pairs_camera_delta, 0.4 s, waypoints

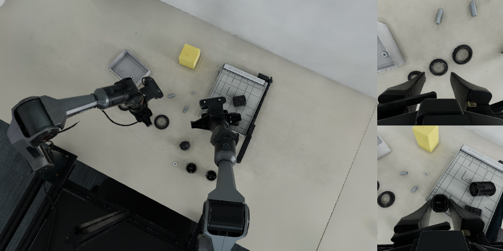R 84 -39 1057, -8 -33 94, 99 -15 3, 37. L -169 -56 1080, 0 18 98, 52 84 -16, 56. Camera 1101, 0 -19 -98

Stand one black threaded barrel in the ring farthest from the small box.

R: position x=-68 y=+21 z=-71 rotation rx=-3.6 ry=-19.2 rz=+13.7 grip=-13 | L: position x=-2 y=-60 z=-62 rotation rx=+20.5 ry=+18.6 rz=-12.1 grip=+1
